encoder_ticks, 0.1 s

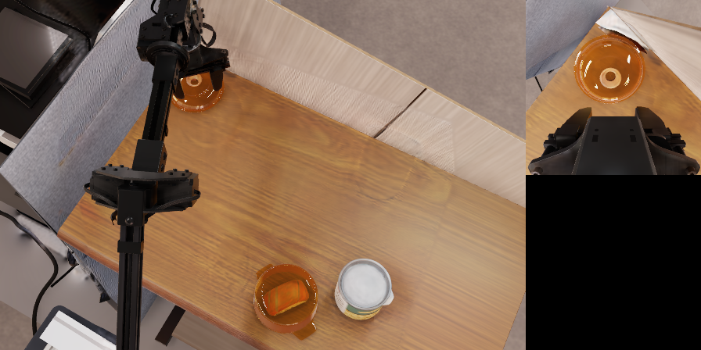R joints 25 54 -53 -2 88 -19, 442 197 62, 1 -6 -100, 68 -73 5, 42. Camera 30 -145 870, 37 21 -90, 49 -87 0
2330,2666,1442,2020,3051,1837,42

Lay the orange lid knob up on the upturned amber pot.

2332,2697,1392,2034,3036,1852,42
